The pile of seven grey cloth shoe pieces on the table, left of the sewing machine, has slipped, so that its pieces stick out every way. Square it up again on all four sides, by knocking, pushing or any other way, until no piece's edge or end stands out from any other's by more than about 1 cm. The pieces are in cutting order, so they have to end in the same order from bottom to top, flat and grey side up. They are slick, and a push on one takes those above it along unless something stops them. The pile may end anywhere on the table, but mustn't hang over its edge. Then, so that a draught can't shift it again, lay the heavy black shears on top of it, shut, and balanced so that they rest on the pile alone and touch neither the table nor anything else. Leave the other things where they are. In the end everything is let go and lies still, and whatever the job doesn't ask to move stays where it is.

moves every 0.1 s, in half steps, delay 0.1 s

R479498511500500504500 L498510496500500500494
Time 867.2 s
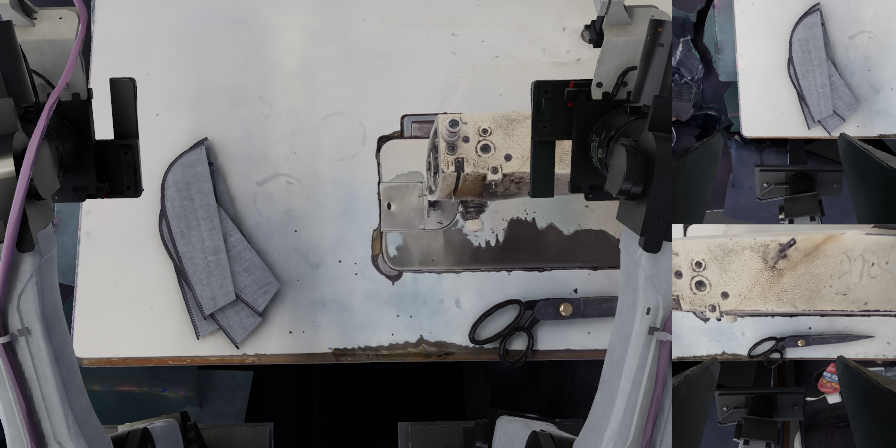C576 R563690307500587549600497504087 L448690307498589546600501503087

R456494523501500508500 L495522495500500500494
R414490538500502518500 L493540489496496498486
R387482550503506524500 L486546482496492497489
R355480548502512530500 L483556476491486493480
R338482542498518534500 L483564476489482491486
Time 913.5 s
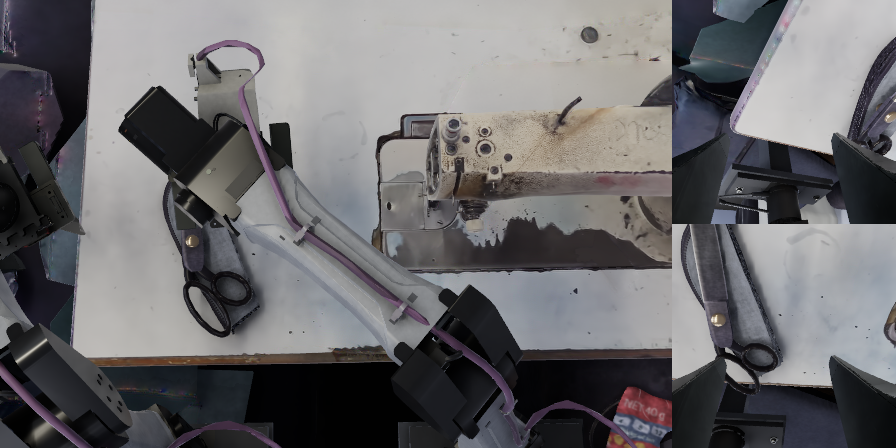C576 R478730307496594534599500512077 L424739298507599513586488549077

done
